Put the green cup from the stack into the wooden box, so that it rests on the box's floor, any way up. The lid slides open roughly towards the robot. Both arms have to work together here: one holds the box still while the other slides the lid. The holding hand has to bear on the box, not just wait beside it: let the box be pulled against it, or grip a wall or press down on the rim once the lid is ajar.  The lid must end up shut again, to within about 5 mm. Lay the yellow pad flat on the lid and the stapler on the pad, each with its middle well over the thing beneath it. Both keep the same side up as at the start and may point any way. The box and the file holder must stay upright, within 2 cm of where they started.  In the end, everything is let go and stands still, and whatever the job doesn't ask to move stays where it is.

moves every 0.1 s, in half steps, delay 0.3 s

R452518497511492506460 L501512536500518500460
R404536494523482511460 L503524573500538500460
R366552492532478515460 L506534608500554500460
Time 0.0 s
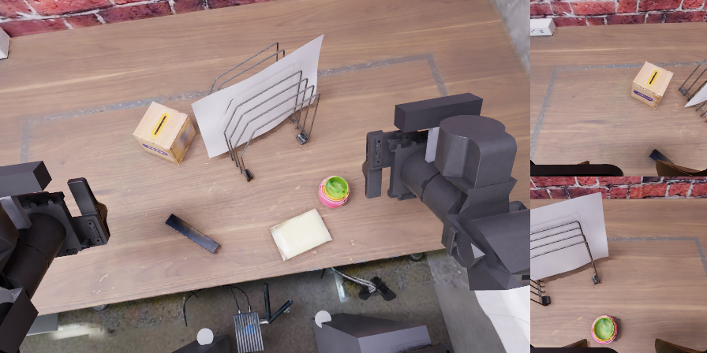C570 R546635304484564575598502519074 L426635284485563576599503517073

R357554499534480517461 L506542620500562500461
R362540518539488520482 L513538619502568498483
R364528528543492523500 L517530618506572499500
R363528534543494523500 L517528616508572499500
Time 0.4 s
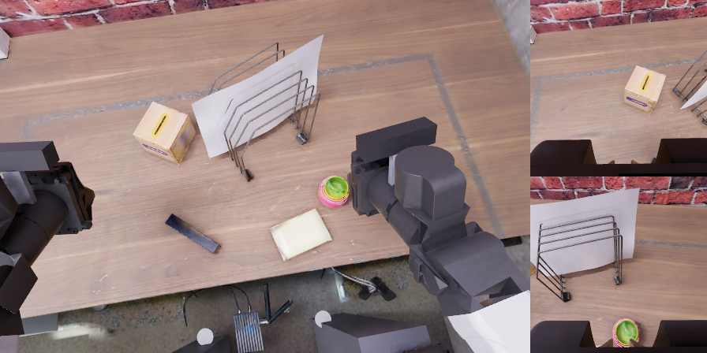C570 R531643300472557577595503532010 L425639294497564577600502502009

R361534536539496522500 L518532614506572499500
R363538536538496520500 L518540608502572498500
R363534534537498522500 L520548600498572498500
R365532537535498521500 L528566583495562495500
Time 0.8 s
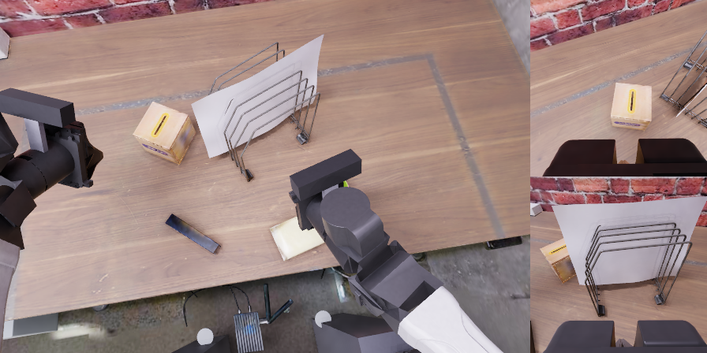C570 R505653301457540581589503546000 L426644317524562574594502467000

R367532535536498519500 L538580568491554495500
R369532539534498517500 L538576530487536494500
R364522543534498517500 L532560505487522494500
R363516549534498519500 L531540482487514494500
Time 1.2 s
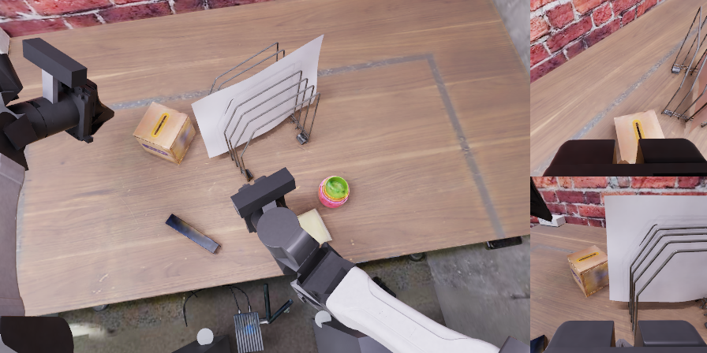C570 R482665303450528582585502552000 L427649337544559567581506441000

R367520549534498517500 L524524485491510495500
R402522550525502512500 L518524488492508497500
R436526549515504506500 L514522490492506497500
R472516540510506503500 L514522490492506497500
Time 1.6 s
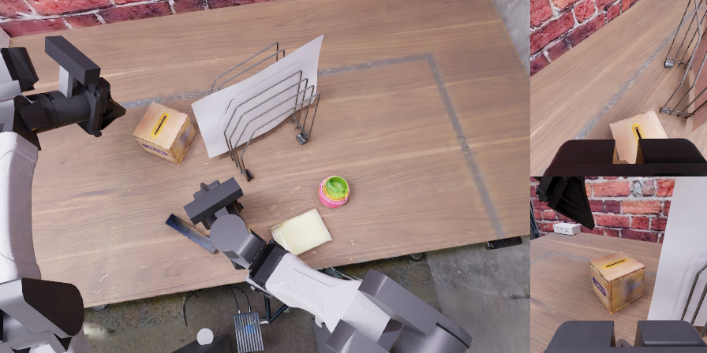C570 R461672309445515582583500556000 L429653339549561562577504436000

R485510530506504501500 L514522490492504497500
R499514518 L514522490490504497500
R506522513 L514522490490504497500
R510528512499504494500 L514522490492504497500
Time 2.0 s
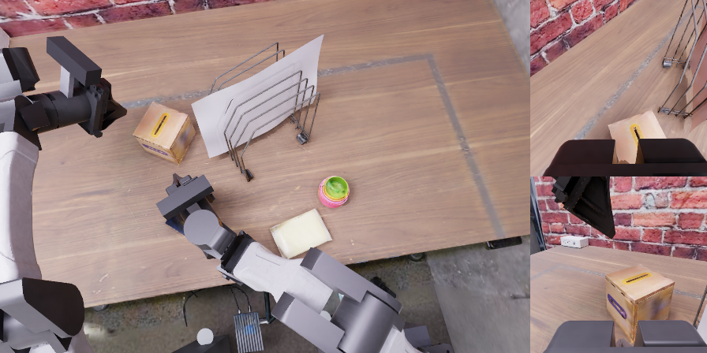C570 R448674315443505582582500557000 L429653338550561562576504435000

R511530510499504494500 L513522492492504497500
R511528510499504494500 L513524492492504497500
R509528509499504494500 L513522492492504497500
R509528509499504494500 L513522492492504497500
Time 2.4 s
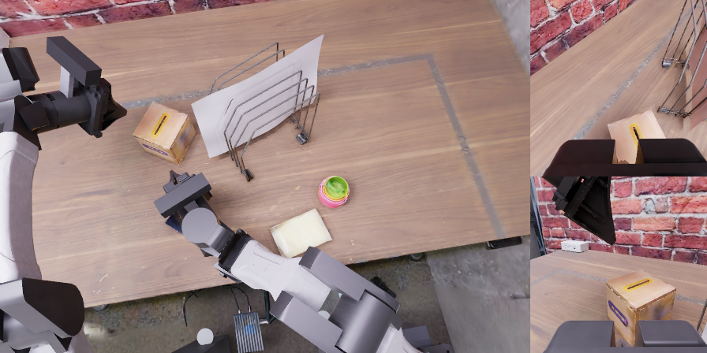C570 R448673315443504582582500557000 L429653338550561562576504435000

R509528509499504494500 L513522492492504497500
R511528510499504494500 L513522492492504497500
R511528510499504494500 L513522492492504497500
R509526507499504496500 L511522492492504497500
R509520507 L509522493492504497500
R507516505 L505520495494502497500
R507516505 L501520496
R507516505 L500516498
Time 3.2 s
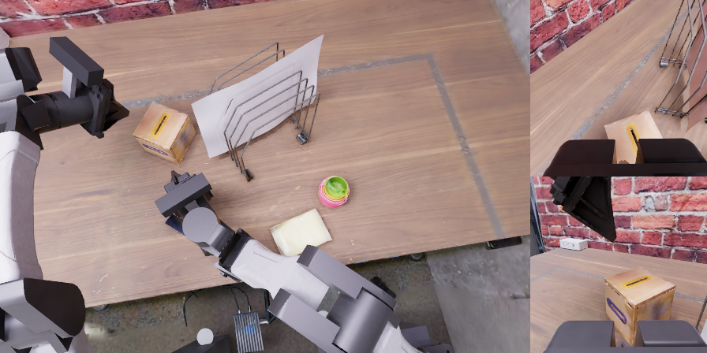C570 R448675316444505582582500557000 L430654337551561560575502434000

R507516505 L500516498
R507516505 L500516498
R507516505 L500516498
R507516505 L500516498
R507516505 L500516498
R505512505 L498514500
R504506503 L498510502
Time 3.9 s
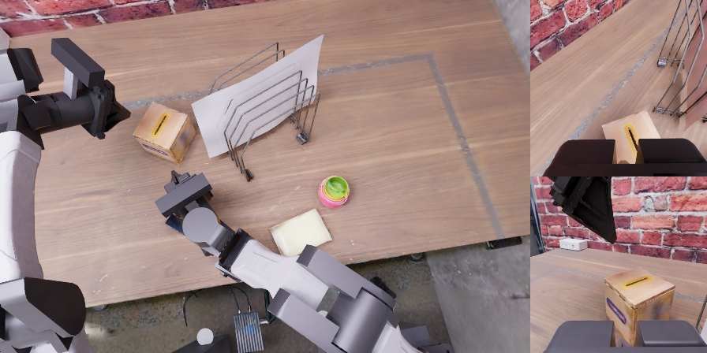C570 R448675316444505583583500556000 L431654337552561560575502434000

L498508502
L498504502
hold
hold
